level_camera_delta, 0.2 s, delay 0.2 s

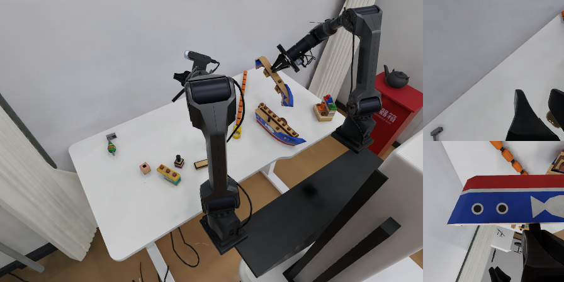R 276 696 997, -75 64 -19, 49 33 -80, 12. L -70 612 802, -15 61 78, 96 29 -4, 32. Camera 932, 0 77 64, 100 0 0

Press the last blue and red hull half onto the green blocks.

R550499463493493500488 L500500500500500500501
